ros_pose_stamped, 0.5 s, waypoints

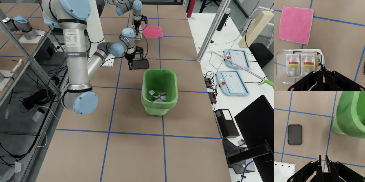R 327 -343 205, 0 0 -100, 14 -99 0, 20. L 349 233 130, -2 8 -100, 22 -97 -8, 3. Camera 425 -1125 1021, -4 57 -82, 100 5 -1
right_pose: {position: {x: 0.3273, y: -0.3433, z: 0.2052}, orientation: {x: 0.998, y: 0.069, z: -0.001, w: 0.000}}
right_gripper: {position: 0.0203}
left_pose: {position: {x: 0.3489, y: 0.2334, z: 0.1301}, orientation: {x: -0.993, y: -0.109, z: 0.006, w: 0.041}}
left_gripper: {position: 0.0035}

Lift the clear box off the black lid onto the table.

right_pose: {position: {x: 0.3272, y: -0.3433, z: 0.2051}, orientation: {x: 0.998, y: 0.069, z: -0.001, w: 0.001}}
left_pose: {position: {x: 0.3471, y: 0.2362, z: 0.1233}, orientation: {x: -0.993, y: -0.108, z: 0.007, w: 0.044}}
left_gripper: {position: 0.0002}
